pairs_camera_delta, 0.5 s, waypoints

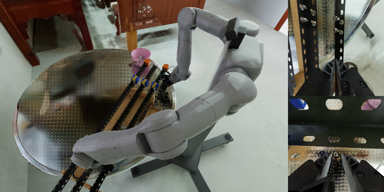R 122 -63 1233, -49 35 80, 41 -71 57, 25. L -195 351 790, 3 58 81, 91 31 -26, 2. Camera 940, 0 -62 -78

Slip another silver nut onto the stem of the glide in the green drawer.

R: position x=+1 y=+2 z=+0 rotation rx=+0.0 ry=+0.0 rz=-0.6 grip=-25 | L: position x=+0 y=+0 z=+0 rotation rx=-0.1 ry=+0.0 rz=+0.0 grip=-2
